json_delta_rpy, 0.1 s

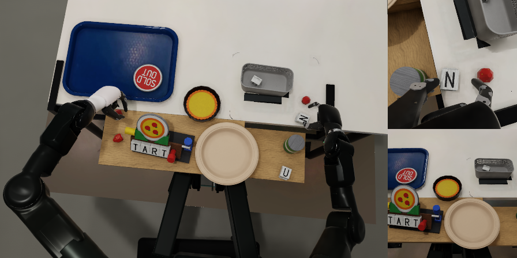R 575 -312 49, 16 42 -90, 97 -24 6, 53, tips -1 92 185, 1 157 181, -8 100 123, -30 101 120, -51 110 120. L 499 314 136, -27 -48 -83, 96 -8 -27, 20, tips 12 112 183, 12 147 184, 14 106 127, 37 110 123, 59 116 121. Camera 226 54 1233, 22 2 -98, 9 -100 0

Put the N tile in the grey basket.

{"right": {"position": {"x": 0.3, "y": -2.1, "z": -1.5}, "rotation": {"roll": 1.4, "pitch": 0.5, "yaw": -1.3}, "grip": 0.83}, "left": {"grip": 0.34}}
